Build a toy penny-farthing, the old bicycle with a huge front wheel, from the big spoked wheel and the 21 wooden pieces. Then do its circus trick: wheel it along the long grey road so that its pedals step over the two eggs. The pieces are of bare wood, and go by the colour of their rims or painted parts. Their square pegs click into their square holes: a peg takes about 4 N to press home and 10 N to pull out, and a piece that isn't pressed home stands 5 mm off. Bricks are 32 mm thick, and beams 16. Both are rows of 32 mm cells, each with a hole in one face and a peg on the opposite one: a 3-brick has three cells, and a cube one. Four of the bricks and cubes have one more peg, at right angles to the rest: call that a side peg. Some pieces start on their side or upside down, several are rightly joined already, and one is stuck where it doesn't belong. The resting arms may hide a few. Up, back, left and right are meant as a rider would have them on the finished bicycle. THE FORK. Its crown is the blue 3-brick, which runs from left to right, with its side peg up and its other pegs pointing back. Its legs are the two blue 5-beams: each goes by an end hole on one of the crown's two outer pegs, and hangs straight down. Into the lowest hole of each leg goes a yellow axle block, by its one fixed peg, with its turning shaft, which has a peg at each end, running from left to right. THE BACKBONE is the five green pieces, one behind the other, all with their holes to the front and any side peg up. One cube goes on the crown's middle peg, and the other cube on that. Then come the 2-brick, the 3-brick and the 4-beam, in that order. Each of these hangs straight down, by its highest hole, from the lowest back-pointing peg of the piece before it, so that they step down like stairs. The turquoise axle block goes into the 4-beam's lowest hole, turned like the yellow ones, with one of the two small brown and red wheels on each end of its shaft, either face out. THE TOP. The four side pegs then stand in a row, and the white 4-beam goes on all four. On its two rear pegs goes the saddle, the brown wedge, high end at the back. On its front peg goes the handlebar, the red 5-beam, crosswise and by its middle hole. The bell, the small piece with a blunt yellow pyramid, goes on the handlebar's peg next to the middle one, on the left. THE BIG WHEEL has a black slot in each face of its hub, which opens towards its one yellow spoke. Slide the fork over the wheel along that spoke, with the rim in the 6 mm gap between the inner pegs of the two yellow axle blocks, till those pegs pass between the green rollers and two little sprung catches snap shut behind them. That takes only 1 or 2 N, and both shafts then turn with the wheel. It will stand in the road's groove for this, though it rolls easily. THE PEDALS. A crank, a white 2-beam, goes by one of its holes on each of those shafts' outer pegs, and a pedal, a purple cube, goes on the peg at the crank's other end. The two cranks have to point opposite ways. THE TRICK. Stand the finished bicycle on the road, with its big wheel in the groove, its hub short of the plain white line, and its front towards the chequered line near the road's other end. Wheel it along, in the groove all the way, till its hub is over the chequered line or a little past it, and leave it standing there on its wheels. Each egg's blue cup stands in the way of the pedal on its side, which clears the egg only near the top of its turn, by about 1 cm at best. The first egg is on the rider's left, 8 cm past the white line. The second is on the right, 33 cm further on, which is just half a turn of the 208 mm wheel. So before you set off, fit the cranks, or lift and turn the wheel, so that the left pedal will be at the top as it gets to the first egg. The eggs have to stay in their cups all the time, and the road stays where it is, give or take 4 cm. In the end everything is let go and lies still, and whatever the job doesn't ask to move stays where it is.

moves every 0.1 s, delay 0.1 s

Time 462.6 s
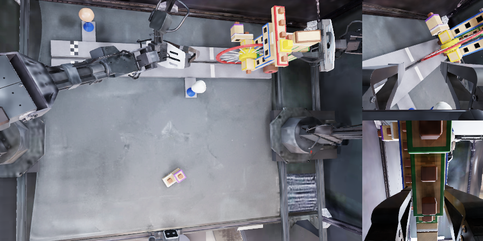C574 R632668321405530495506500400030 L562687319585537537450578538050

L552497524479498470500
L550495523480500470500
L544494521483501473500
L540491518486502476500
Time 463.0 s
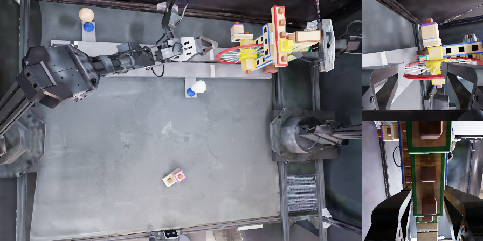C574 R632668321405530495506500400030 L580694327593516533480598509050

L532486515493502484500
L527481513499501490500
L516477510502500494500
L508477506503500496500
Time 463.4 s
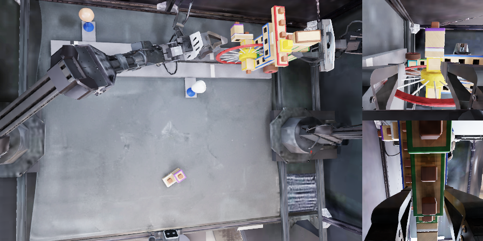C574 R632668321405530495506500400030 L590697331595505531496600498050

L504479504502500497500
L503479503502500497500
L502479503502500497500
L502478503503500497500
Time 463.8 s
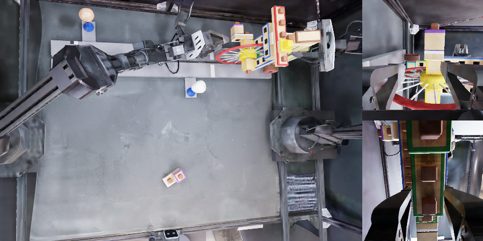C574 R632668321405530495506500400030 L591696331595505531496600497050

L502479503503500497500
L501481503502500497500
L501484502502500498500
L500486503
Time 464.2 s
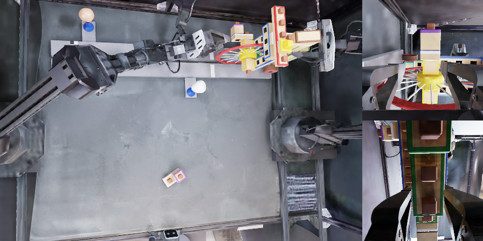C574 R632668321405530495506500400030 L592694331595503531497600499050

L500492501
L500496501
hold
hold
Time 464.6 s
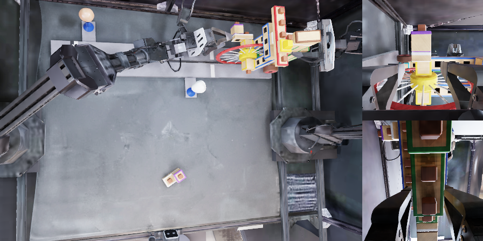C574 R632668321405530495506500400030 L592692332595502531498600500050

hold
L510500503
L520501506
L523506506
L523518502
L515518499
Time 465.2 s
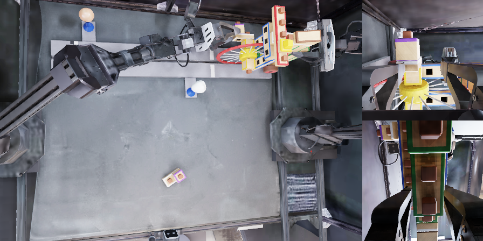C574 R632668321405530495505500400030 L596687335595499532500600502050

R498500498 L508518496
R496501497 L505518492498502501500
R495501497 L504518492
R495501497 L503520492498502502500
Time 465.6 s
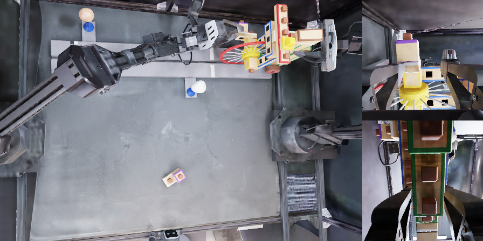C574 R634668322405530497503500400030 L599687337595499532501600502050

R495501497 L503519491498501502500
R495501497 L503519492498501502500
R495500497 L503518492498501502500
R495500497 L503518491498502503500
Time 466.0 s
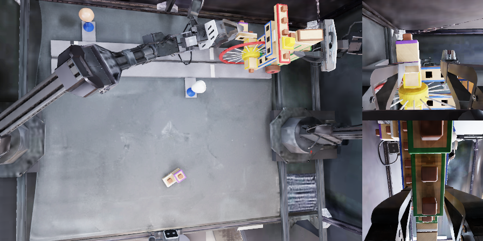C574 R634668322405530497503500400030 L599687338595498532502600502050

R495500497 L503517491498502503500
R496501497 L503518490499502503460
R495501497 L503517491499501503460
R495500497 L503514491499501502464
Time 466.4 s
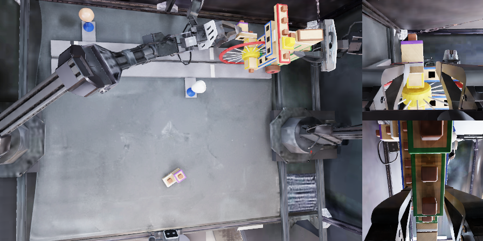C574 R634668322405530497503500400030 L599689338595500532500600501026

R495500497 L503508491499501501483
R495501497 L503504491
R495501497 L503502492
R495500497 L503501492
